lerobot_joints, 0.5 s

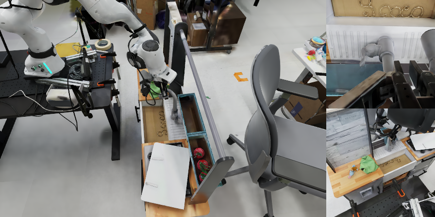R joints -21 48 -2 -96 17 154 -41, 660 -266 350, 20 3 -98, -8 100 2, 18. Camera 585 -971 1160, 5 61 -79, 100 -8 0
{"j1.pos": -20.9, "j2.pos": 47.7, "j3.pos": -2.0, "j4.pos": -96.1, "j5.pos": 17.1, "j6.pos": 153.6, "j7.pos": -41.5, "grip.pos": 20}

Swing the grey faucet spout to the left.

{"j1.pos": -17.1, "j2.pos": 46.5, "j3.pos": -3.2, "j4.pos": -98.8, "j5.pos": 16.7, "j6.pos": 155.8, "j7.pos": -37.8, "grip.pos": 20}
